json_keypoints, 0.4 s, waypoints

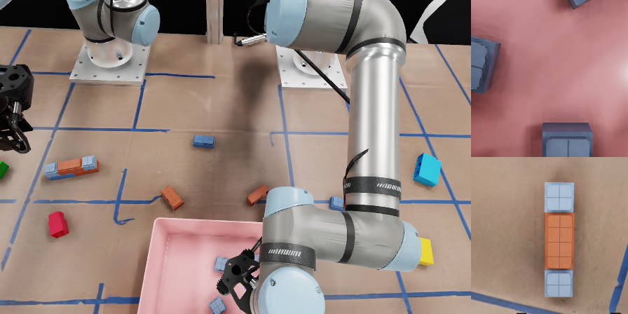R 468 -420 181, 0 0 -100, 97 24 0, 50. L 807 113 43, 0 1 -100, -74 67 1, 50. Camera 812 19 714, -49 6 -87, 2 100 6
{"right": {"points": [467.9, -419.8, 300.7, 433.8, -428.3, 180.7, 501.5, -411.6, 180.6]}, "left": {"points": [806.9, 112.2, 162.9, 780.8, 136.4, 43.2, 832.6, 89.9, 42.7]}}

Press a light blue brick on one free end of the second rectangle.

{"right": {"points": [467.7, -419.8, 300.6, 433.7, -428.1, 180.7, 501.3, -411.6, 180.5]}, "left": {"points": [806.4, 110.5, 143.0, 780.3, 134.7, 23.3, 832.1, 88.1, 22.8]}}
